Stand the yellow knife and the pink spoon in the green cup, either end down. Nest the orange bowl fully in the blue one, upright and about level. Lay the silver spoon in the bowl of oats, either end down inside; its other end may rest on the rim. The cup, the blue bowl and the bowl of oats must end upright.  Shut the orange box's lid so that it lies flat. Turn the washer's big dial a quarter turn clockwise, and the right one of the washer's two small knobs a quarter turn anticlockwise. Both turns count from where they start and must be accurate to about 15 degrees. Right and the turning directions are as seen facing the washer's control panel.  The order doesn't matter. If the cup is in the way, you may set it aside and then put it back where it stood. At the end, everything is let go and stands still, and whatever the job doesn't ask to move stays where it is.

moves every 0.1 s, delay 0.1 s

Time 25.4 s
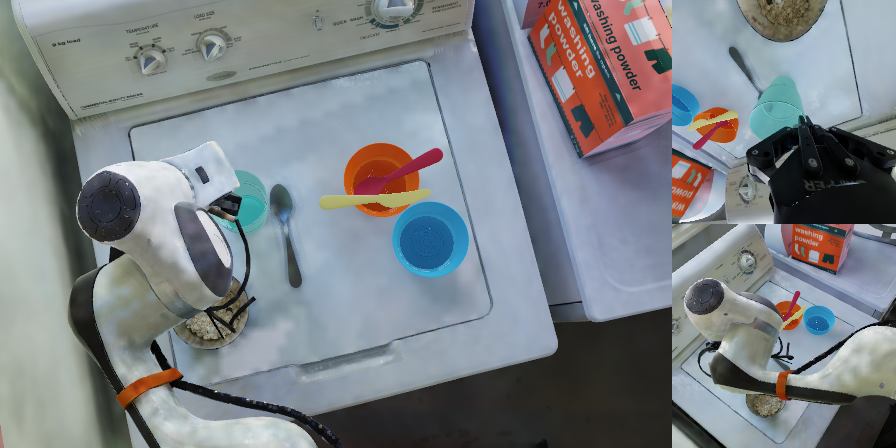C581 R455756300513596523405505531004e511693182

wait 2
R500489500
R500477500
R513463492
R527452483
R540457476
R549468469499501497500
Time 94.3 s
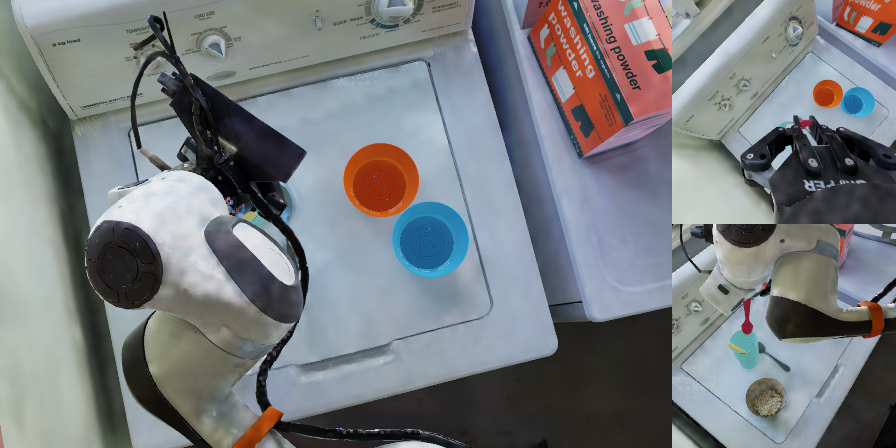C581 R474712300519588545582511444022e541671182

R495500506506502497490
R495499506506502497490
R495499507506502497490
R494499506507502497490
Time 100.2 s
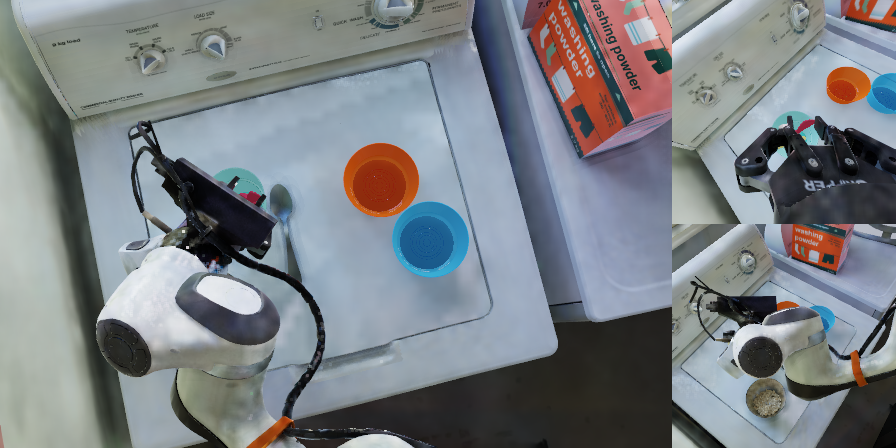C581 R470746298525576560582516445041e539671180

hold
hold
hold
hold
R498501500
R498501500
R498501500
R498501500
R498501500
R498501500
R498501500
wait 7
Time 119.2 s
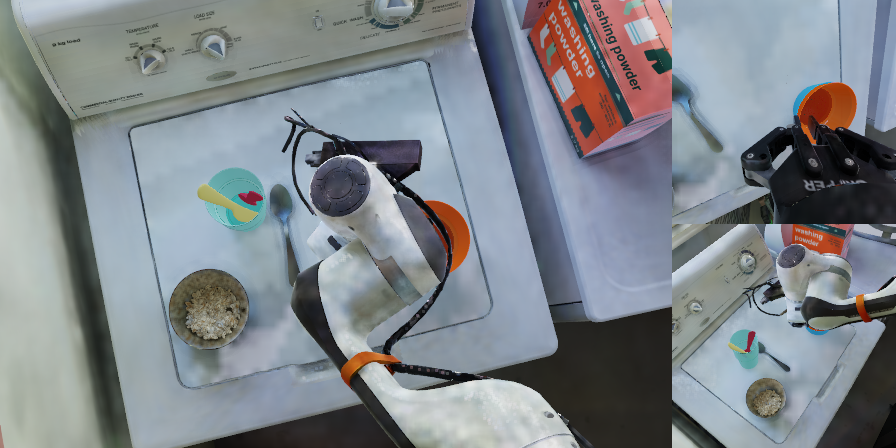C581 R523769286525597498597475494021e555668183

R453468488504492509505
R449477485504491510505
R451487485504491510500
R452503486505491511500
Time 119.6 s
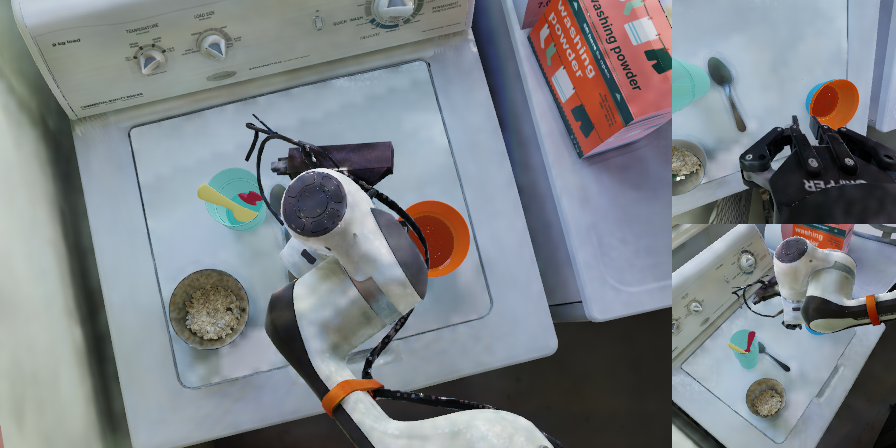C581 R509759282518598504598482502026e554665178

R453513487505491511500
R456519488505491511500
R458524488505492511505
R462525490505492511505
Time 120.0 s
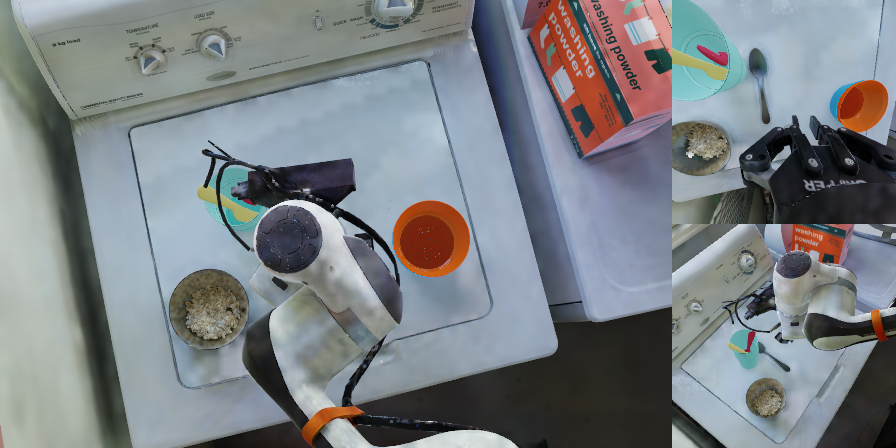C581 R496763279509599509599490511026e553664176

R467524491505493510505
R472520493504495509500
R478518495503496507500
R482516497502497506500
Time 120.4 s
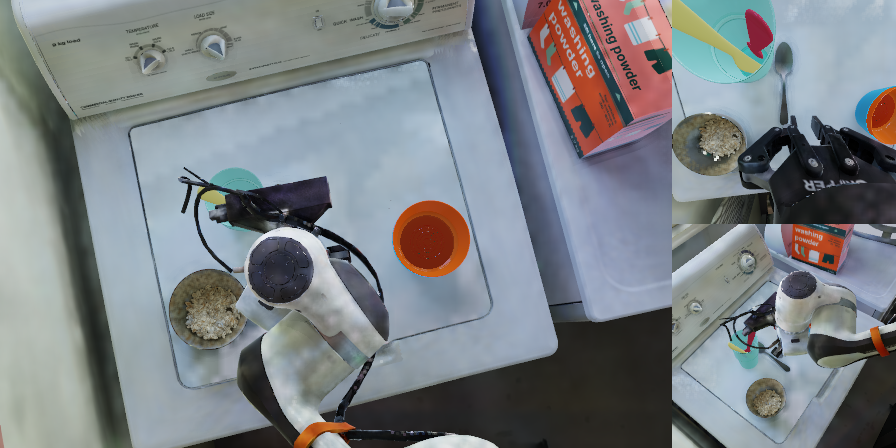C581 R488769276503599513598495517031e552664175

R484515499502498506500
R485515501502498505500
R486514501501499505500
R487513502501499505500
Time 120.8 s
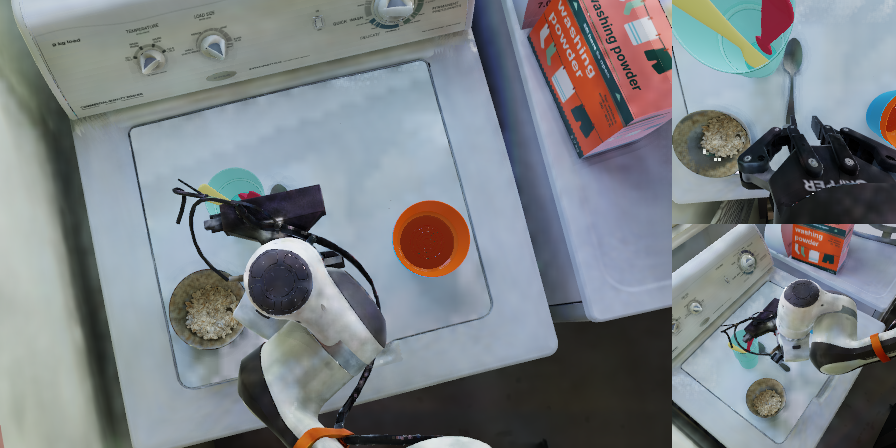C581 R486772275500599514598497519031e552665176

R488513503501499504500e503505511
R490514504501499504500e503505512
R492513505501500503500
R494511507502500503500
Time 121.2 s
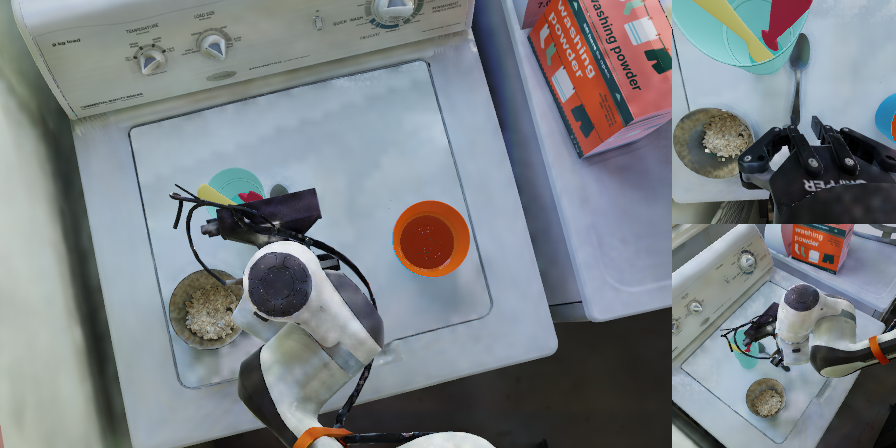C581 R484774274499599514598499520031e553665177

R495508507502501502500
R494506507502501502500
R494505506502501502500
R494504507502501502500
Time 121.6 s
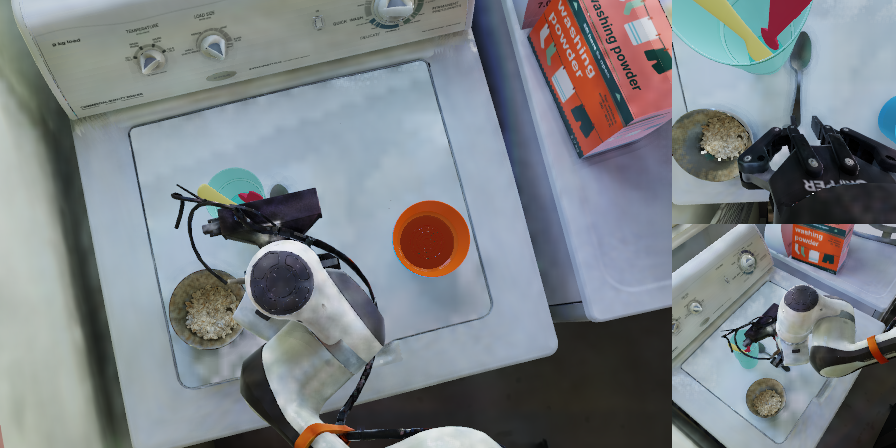C581 R484775275498599514598499520031e553666178

R495504506
R497503504
R498502503
hold
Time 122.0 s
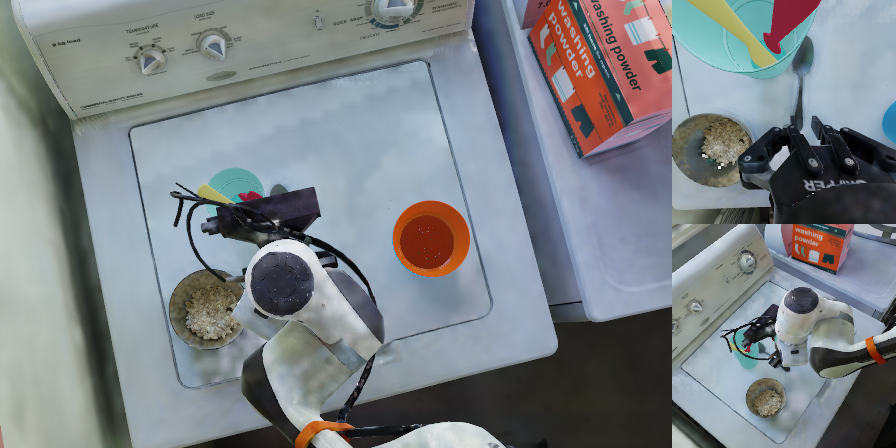C581 R483777276497599515598500520031e553666179

hold
hold
hold
hold
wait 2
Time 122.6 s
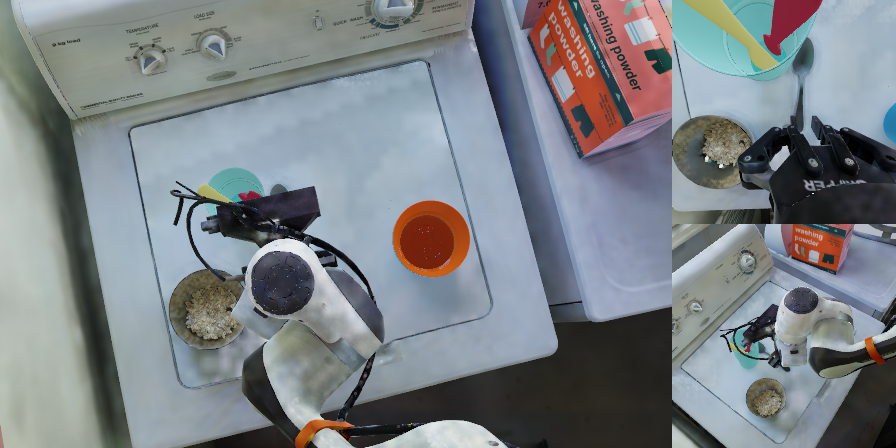C581 R483776276497599515598500519031e553666179

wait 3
R501492497501500500500
R501484496
R502483494508501501500
R503484491514502502500
R505492490514502502500
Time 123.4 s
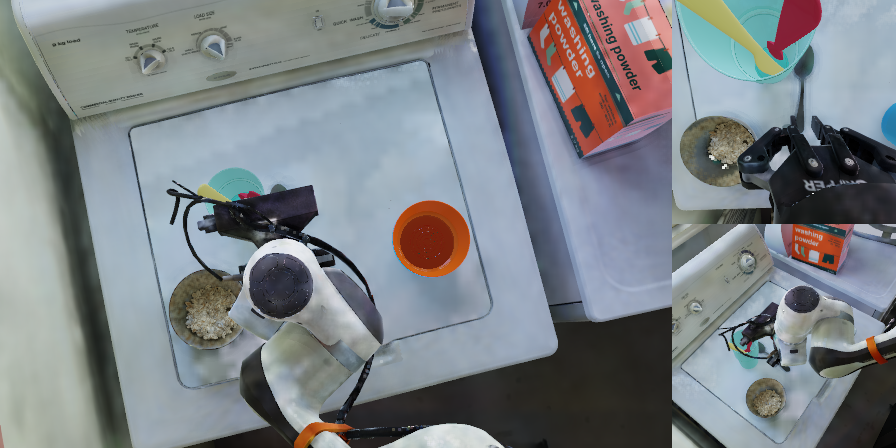C581 R481773278495598521598501519031e553665177

R508501488511502501500
R509506489508501501500
R508507493507501501500
R508508496505501500500
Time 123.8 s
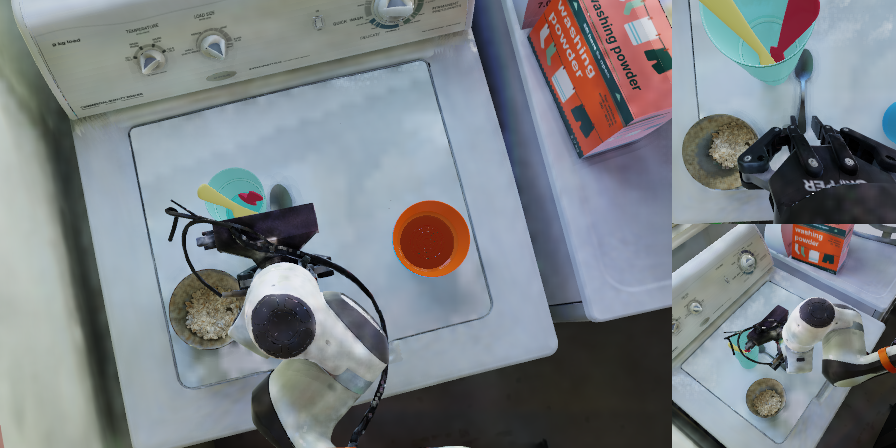C581 R481774276494595529598501518031e553664174

R508507497503501500500
R506504497
R504502498
R504501498
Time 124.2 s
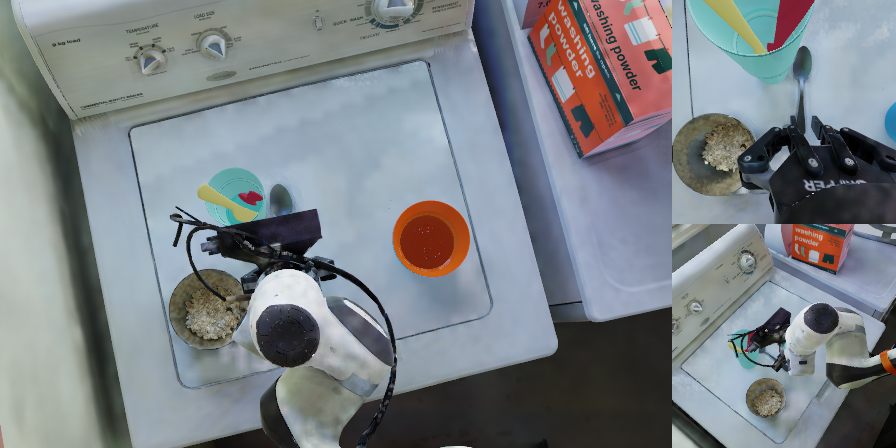C581 R482776276494595531598500518031e553664174

R503501498
R503501497
R503501497
R503501497
R503499497
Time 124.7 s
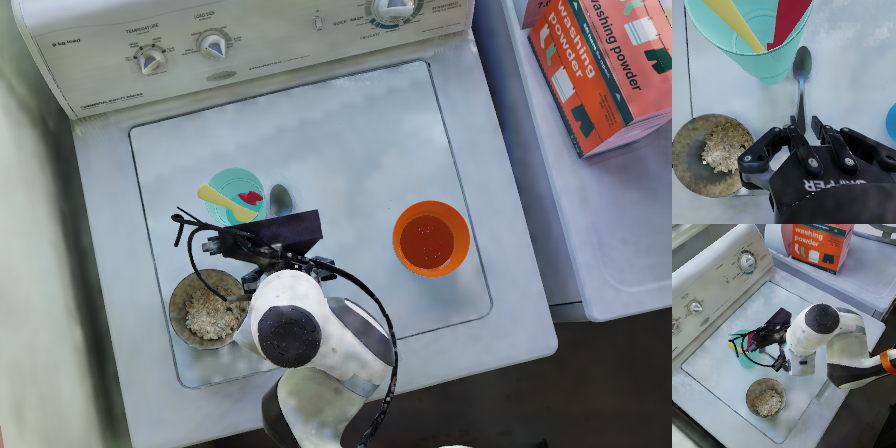C581 R482777276493595531598501518031e553664174

R503498498
R503497498
R502497499
R501498499
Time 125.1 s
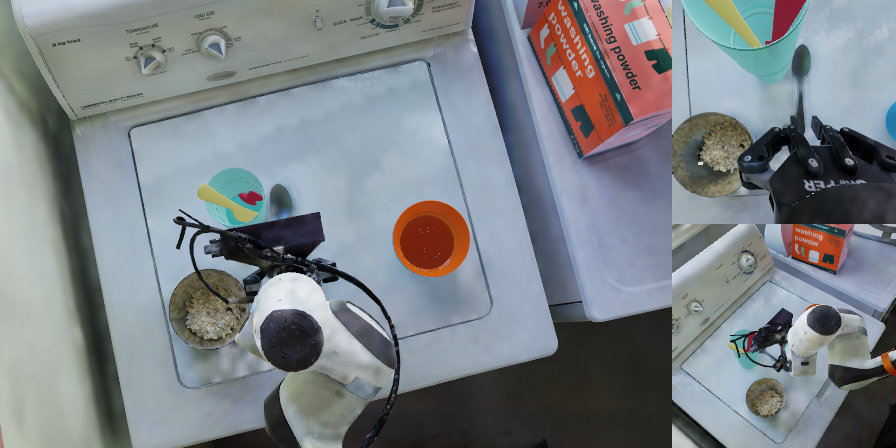C581 R483776275494595532598501518031e553663173

hold
hold
hold
hold
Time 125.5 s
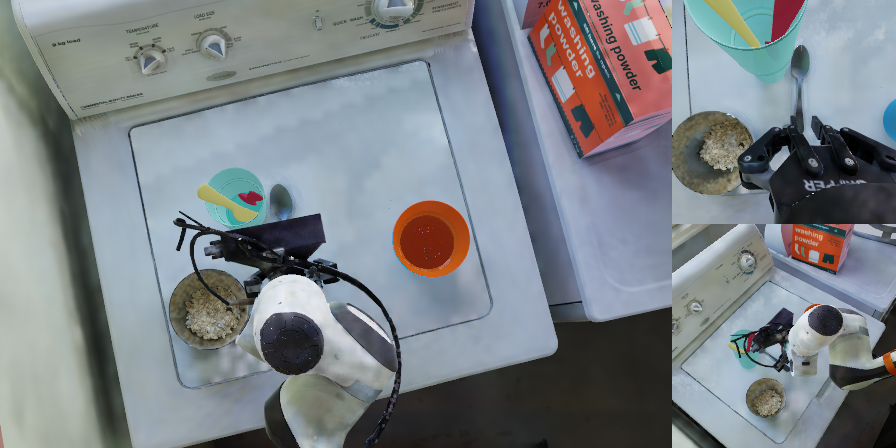C581 R483776275494595532598500517031e553663173

R499505502
R499509503
R499515504
R498518506500499500500
R496519506
R495517506
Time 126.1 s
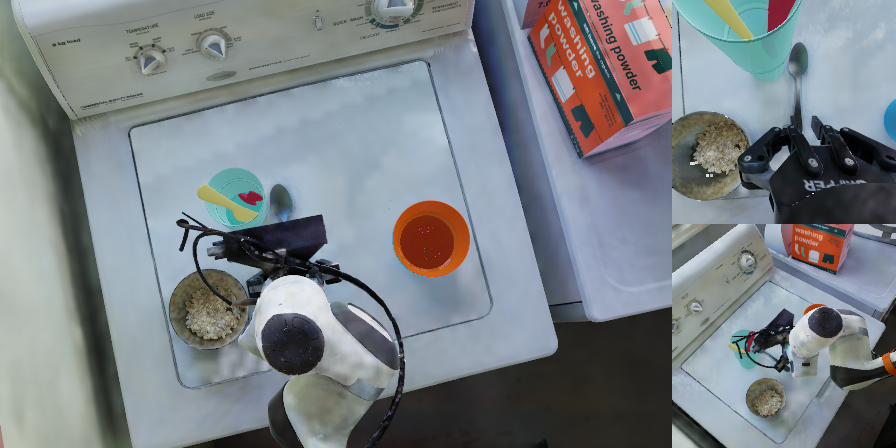C581 R484779275495594533598499518031e553664174

R494515507
R494514507
R494513508
R494511508
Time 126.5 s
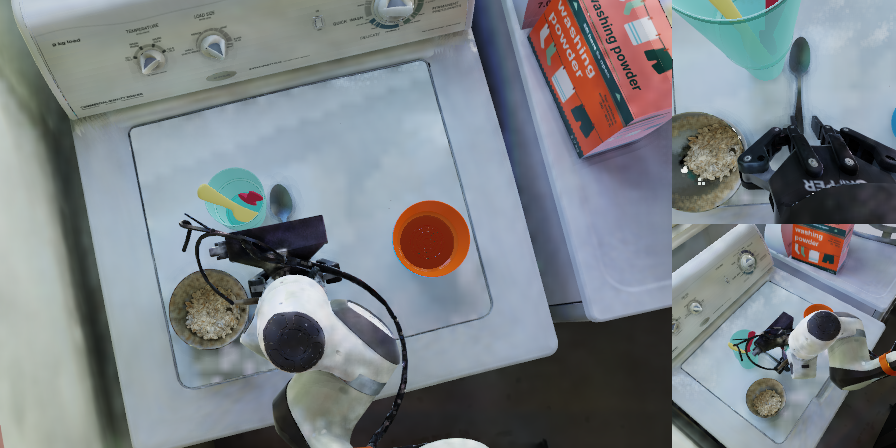C581 R484782276495594532598499518031e553665176

R494509508
R493507508
R493506508
R493505508
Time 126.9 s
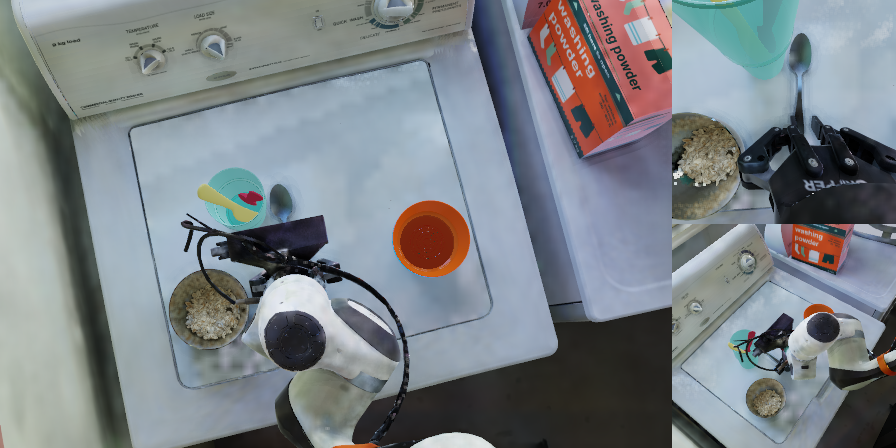C581 R484784276495594532598499518031e553665177

R493504508
R493504508
R493503508
R494504507
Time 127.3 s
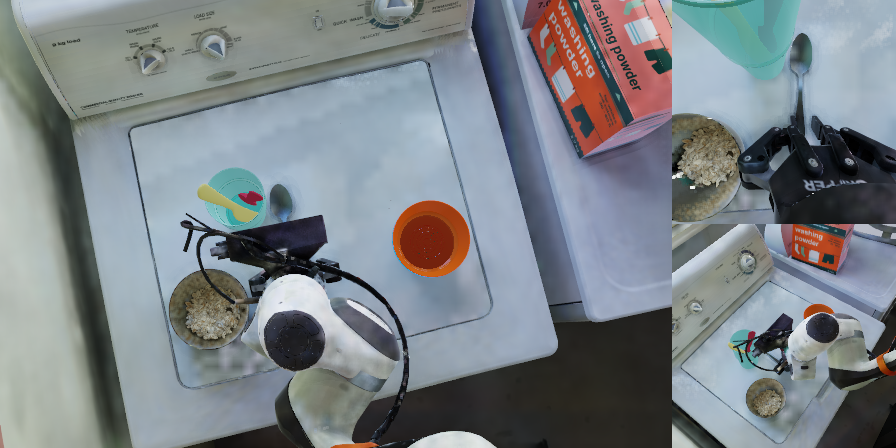C581 R483784277495594532598500518031e552666178

R496503505500500501468
R498502503500500501468
R499501501500500500470
R500499500500500500480
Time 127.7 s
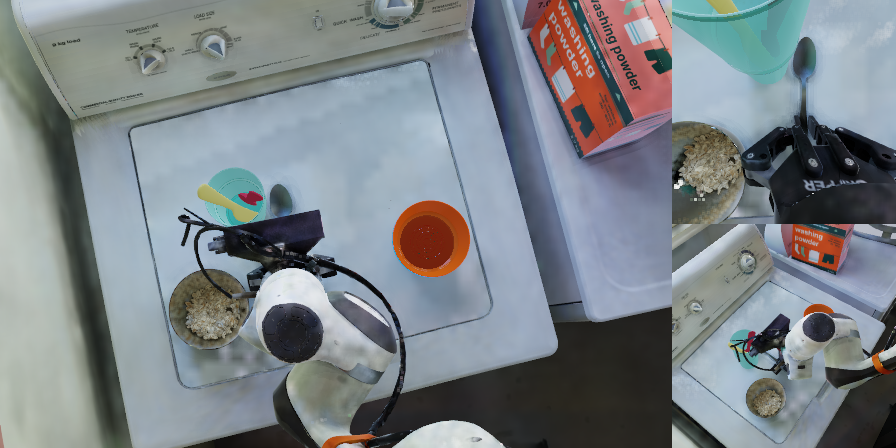C581 R482785278494594532598501518015e552667180

R501499499500500500485
R501499499500500500485
R501499499500500500485
R501499499
R501499499
R501499499
R501499499
R501499499
R501499499
R501499499
R501499499
R501499499
R501499499
R501499499
R501499499
R501499499
R501499499
R501499498
R501500498
R501500498
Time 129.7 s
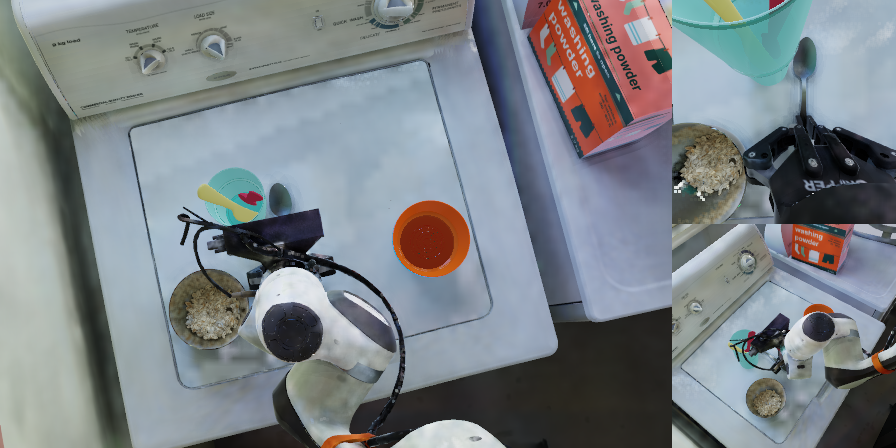C581 R482785278494594532598500518015e552667180

R501501498
R501501498
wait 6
R503489499
R507477498
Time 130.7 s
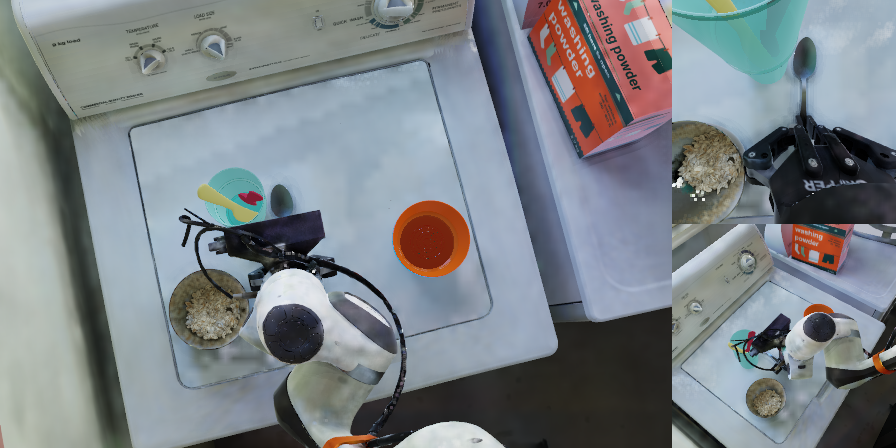C581 R482785278494594532598501518015e553666178

R512457489498499499490
R517441481496499498490
R515440459488498495490
R511444442482498493490
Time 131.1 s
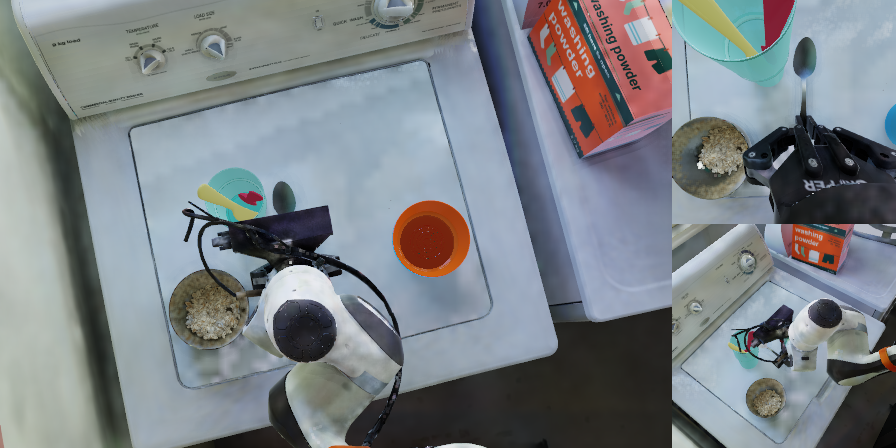C581 R485772275492596528598503517015e554662170

R505456436480497492490
R500465441481497493490
R497472449482497495490
R496480466485498497490
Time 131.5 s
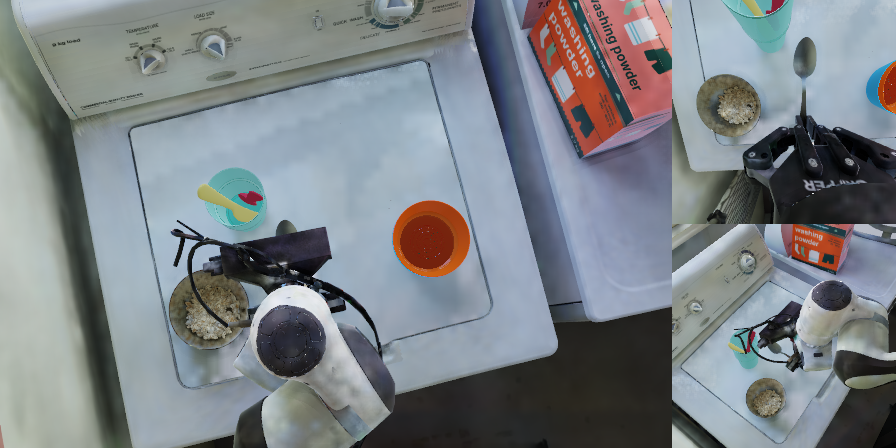C581 R486760256498599511598500518015e553658157

R489482469486498497490
R482482468486498497490
R476479463484498497490
R478482472487498498490
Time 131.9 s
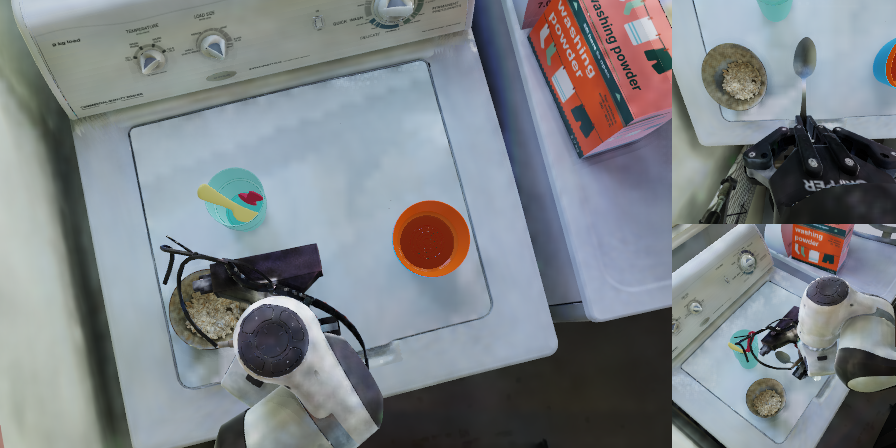C581 R484756246501600498598499519015e553658155

R469486480490499499490
R462491486492500499490
R455495487492501499490
R461497491493501499490
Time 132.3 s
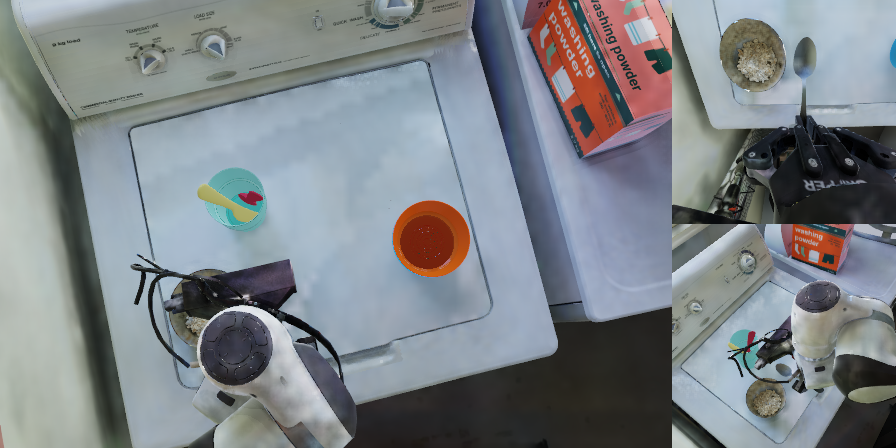C581 R475753239501600492598500520015e552658156

R464498497495501499490
R470499502496501498490
R474499505498500497490
R477499506498500497490
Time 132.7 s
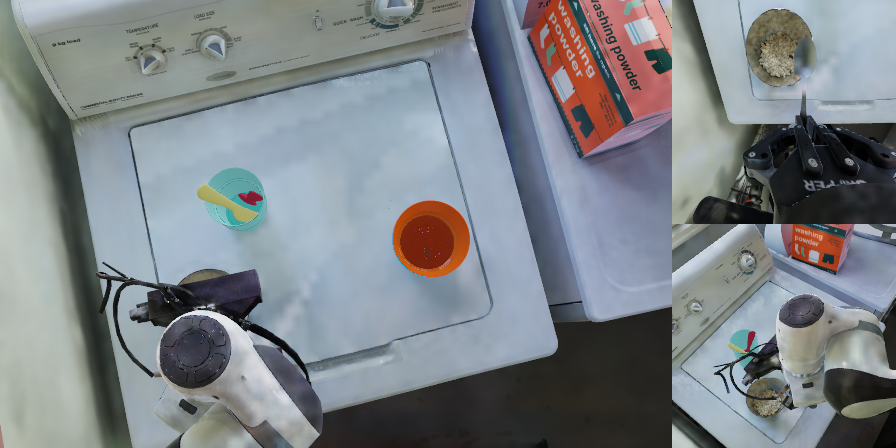C581 R465754236500599489598502520015e550660162

R481499506498500497490
R484498506499500497490
R489498507499500497490
R491498507499500497490
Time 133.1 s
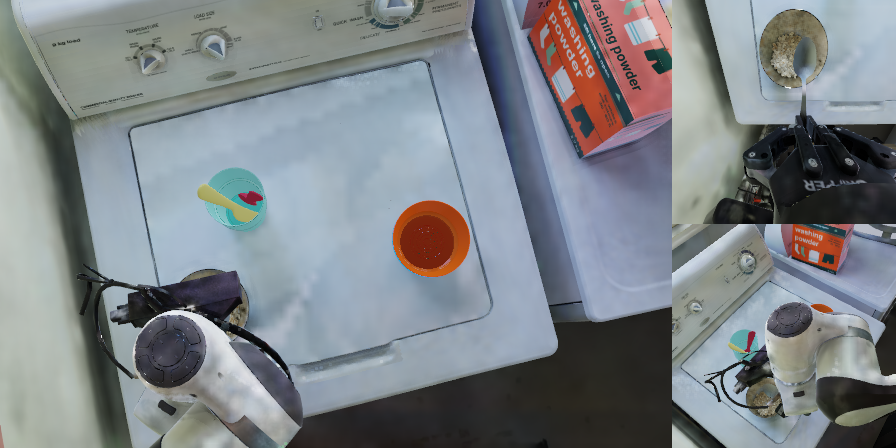C581 R460754235499599488598503520015e549661165

R491498507499501496490
R490498507499501496490
R489499507499500497490
R492499507499500497490
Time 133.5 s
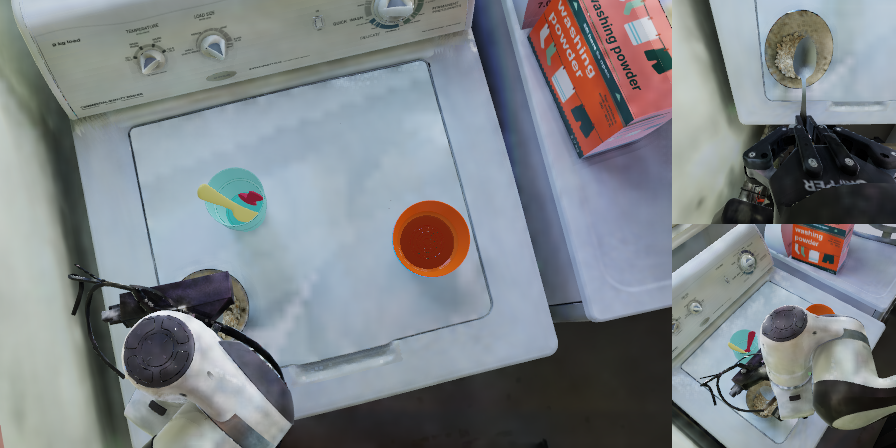C581 R458754235500599488598503520015e548662167

R495499508500500497490
R498499508500501497490
R499498508500501496490
R499498508500500497490
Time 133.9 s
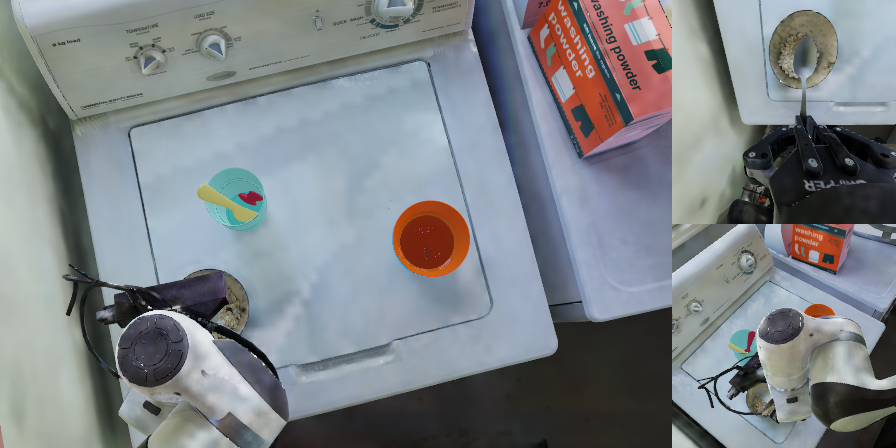C581 R457754235500599487598503520015e547662168

R499498508500500497490
R498498507
R498499505
R498499503
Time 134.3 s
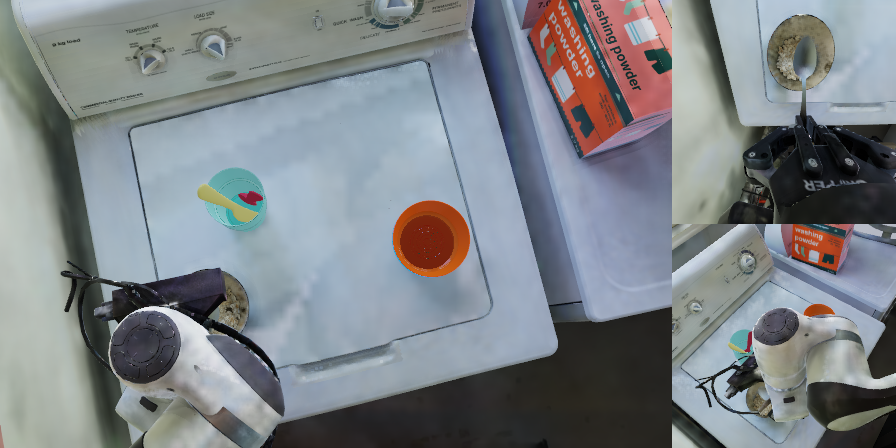C581 R457754236502599488598501520015e547663170

hold
hold
hold
hold
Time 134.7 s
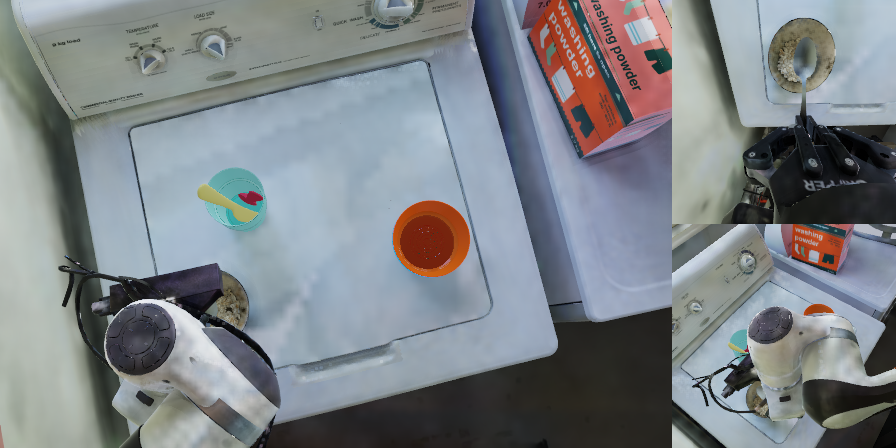C581 R456754237502599487598501520015e547664171

hold
hold
R502500499
R502500499
R502500499
R502500499
R502500499
R502500499
R502500499
R502500499
R502501499
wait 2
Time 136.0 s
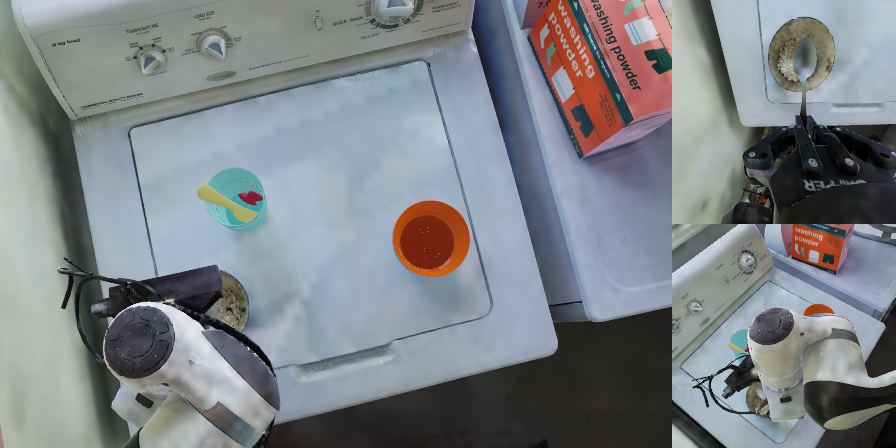C581 R457754236502599487598500520015e547664171

hold
hold
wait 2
R499507503498500502490
R498514504497500503490
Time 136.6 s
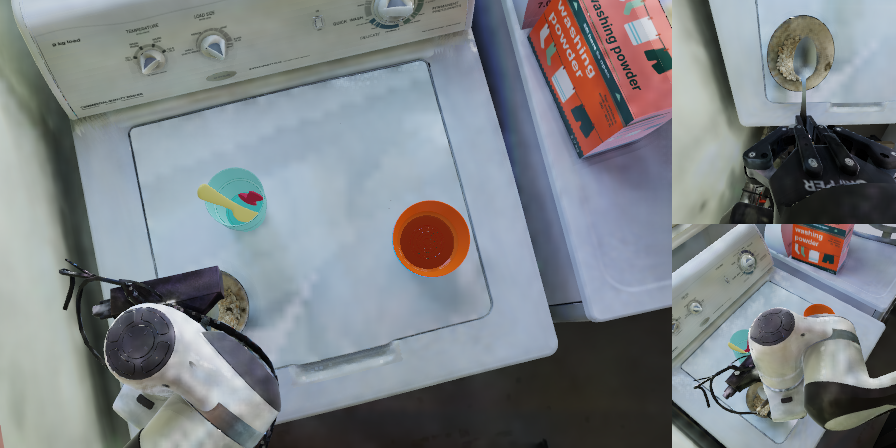C581 R457754236503599487598500520015e547663171

R496522505497500503490
R494526506497500504490
R492526506497499504490
R491523506497499503490
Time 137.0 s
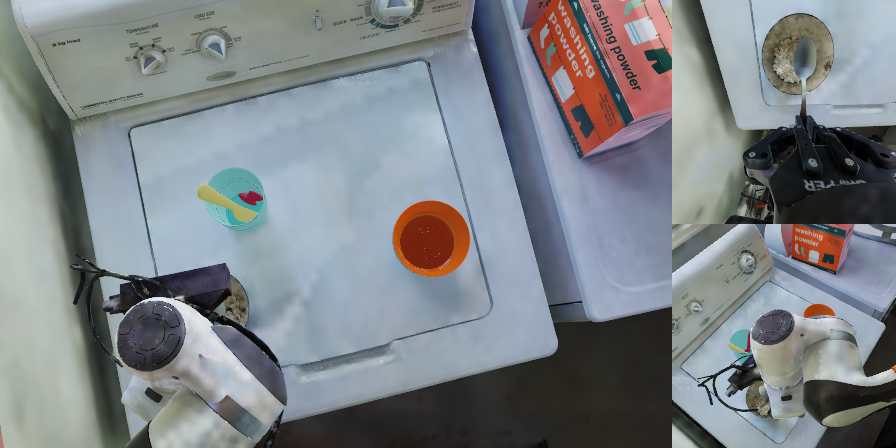C581 R458759237502599486598501518015e547664172

R491519505498498503490
R491516506499498503490
R492514506500498502490
R493514506
